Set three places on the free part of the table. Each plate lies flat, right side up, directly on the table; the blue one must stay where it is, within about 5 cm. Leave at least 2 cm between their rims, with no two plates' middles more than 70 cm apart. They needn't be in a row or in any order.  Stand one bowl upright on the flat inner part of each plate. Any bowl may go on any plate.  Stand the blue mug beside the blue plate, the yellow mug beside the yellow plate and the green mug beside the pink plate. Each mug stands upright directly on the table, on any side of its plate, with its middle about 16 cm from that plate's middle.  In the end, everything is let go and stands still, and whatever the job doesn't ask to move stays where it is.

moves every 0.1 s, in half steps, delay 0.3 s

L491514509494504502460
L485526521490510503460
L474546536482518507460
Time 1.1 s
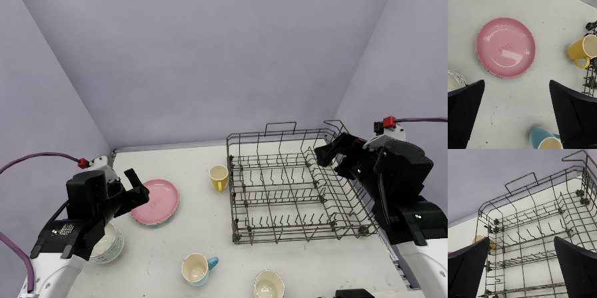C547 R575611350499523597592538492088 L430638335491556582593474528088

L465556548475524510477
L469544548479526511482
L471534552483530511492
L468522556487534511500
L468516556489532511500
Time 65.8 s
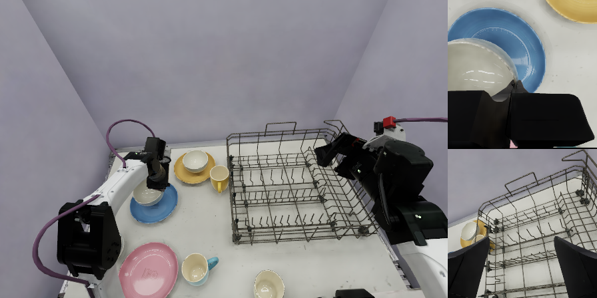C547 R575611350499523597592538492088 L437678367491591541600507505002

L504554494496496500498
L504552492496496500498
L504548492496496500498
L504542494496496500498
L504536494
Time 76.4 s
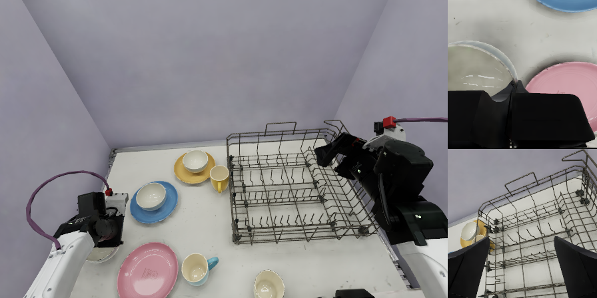C547 R575611350499523597592538492088 L410680318487590541599511506003

L557478458494494496498
L557486458494490496498
L561488458496490498498
L577486457498492498498
L558488466500492498498
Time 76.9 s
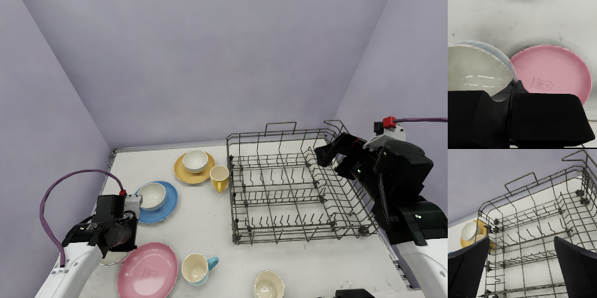C547 R575611350499523597592538492088 L424676312490591541600509503003

L551494461498488498498
L553498459498486500498
L555500459498488500498
L557512462498490498498
L540526466498486500498
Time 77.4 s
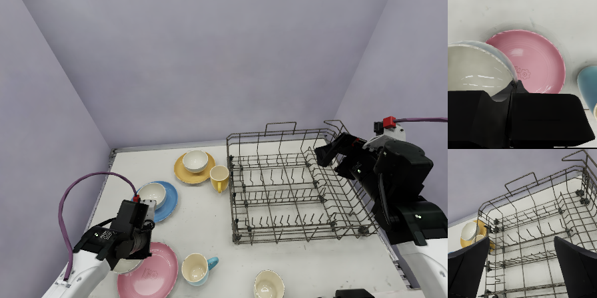C547 R575611350499523597592538492088 L437674307492591541600507502003

L520524475498484502498
L505542478498488506498
L493552486496488506498
L489560489496492508498
L492552494498496506498
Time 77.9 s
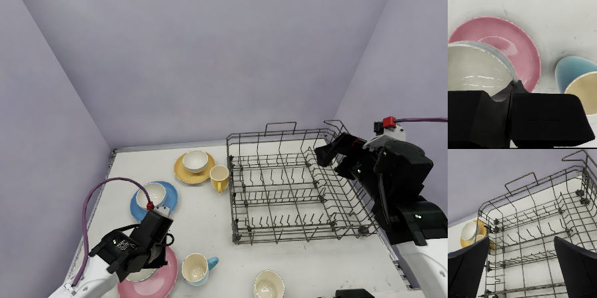C547 R575611350499523597592538492088 L449675302495591542600504503003

L494540498
L494534498
L494532498
L492532496
L492532494498498506498
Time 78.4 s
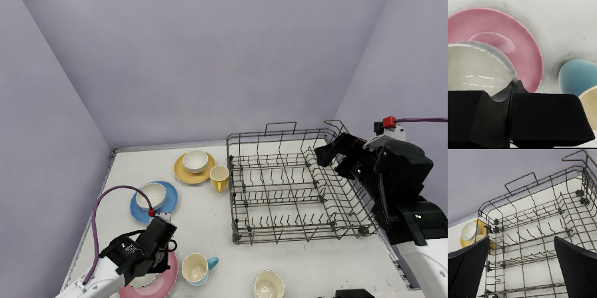C547 R575611350499523597592538492088 L448682300493591540600505507003

L490530493498500506498
L490530493498500506498
L491526491498500506498
L491522491498500506498
L491518491498500506498
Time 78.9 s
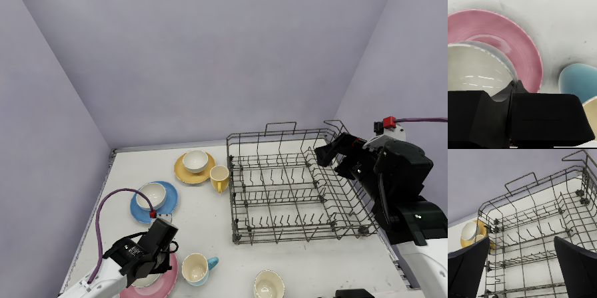C547 R575611350499523597592538492088 L449685301493591541600504507003

L489518491497500508498
L489518489496500508498
L489518489496500508498
L489514489496500506498
L492508494
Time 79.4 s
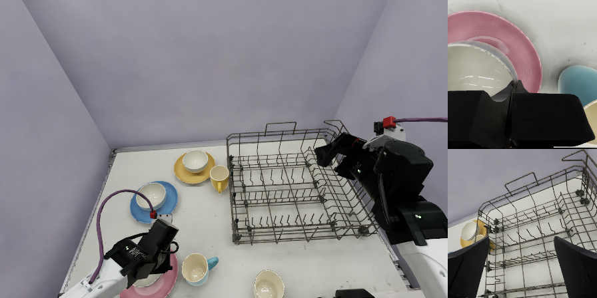C547 R575611350499523597592538492088 L449686301494591542600504507003

L496502498
L496502498
L498502498
hold
hold
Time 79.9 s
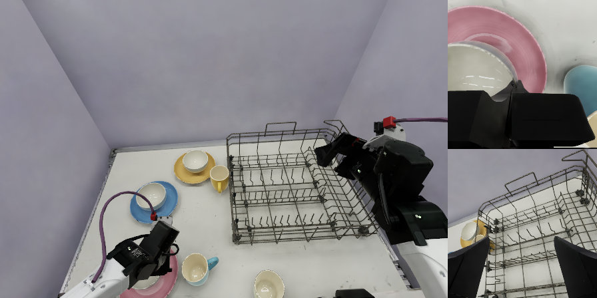C547 R575611350499523597592538492088 L448688300491591540600506507003

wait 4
L498502498500500502526
L498502498498500502526
L498500498498500500523
L504496500
L504496500
L506496500
L504496500
L506480500
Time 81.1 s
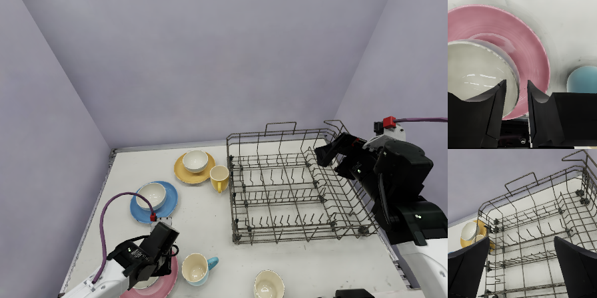C547 R575611350499523597592538492088 L447689300490591540599508507027

L506462500
L508428501
L510400503
L526400498502500494500
L539414486501500492500
L554440475499500492500
L554456475496496494500
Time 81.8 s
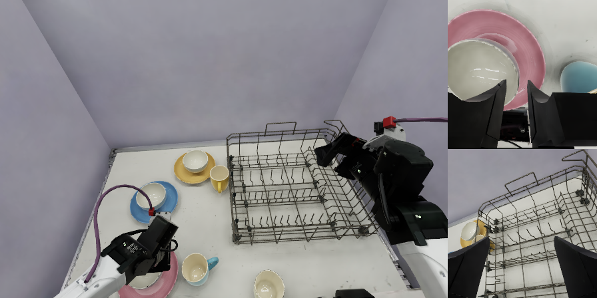C547 R575611350499523597592538492088 L448682301490591540599508507027

L549466483496492494500
L535472490500490496500
L526482496502490494500
L524490498504492496500
L524494500504492496500
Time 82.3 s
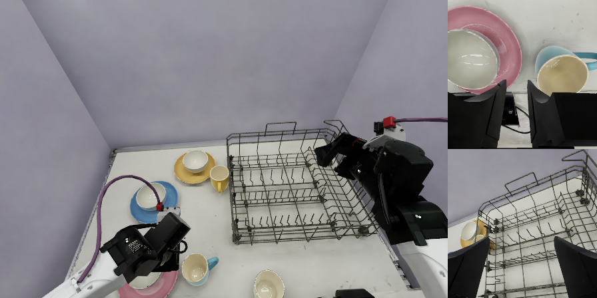C547 R575611350499523597592538492088 L458670298497591541600502503027

L524496504504494496500
L518494505506494496500
L517492509506494494500
L521494509506494494500
L523496510506496494500
